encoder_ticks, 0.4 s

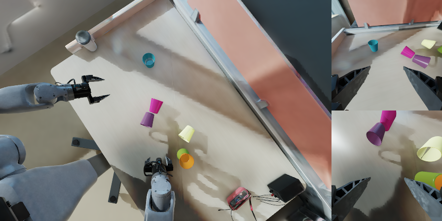R joints 17 -28 -47 -113 79 34 11, 362 -161 119, 15 36 -92, 83 -55 -8, 82. L joints 162 -29 -131 -133 -64 19 7, 352 302 184, 78 -20 -60, -26 -97 0, 83. Camera 506 -28 997, 5 6 -100, 82 -57 0
2243,1728,1509,765,2949,2439,2168,82,3893,1717,552,538,1318,2269,2125,83

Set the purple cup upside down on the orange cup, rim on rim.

2183,1587,1592,780,3165,2501,1976,83,3893,1717,552,538,1318,2269,2125,83
